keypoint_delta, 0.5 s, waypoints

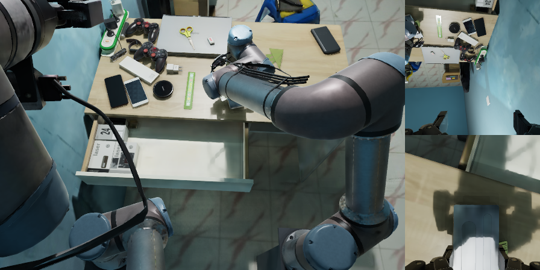R 106 967 679, 0 100 -1, -98 0 -21, 59. L -218 273 342, -15 56 81, -99 -12 -10, 87. Camera 997, -2 89 45, 100 2 0

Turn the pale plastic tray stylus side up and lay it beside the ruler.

R499476501460500492539500509
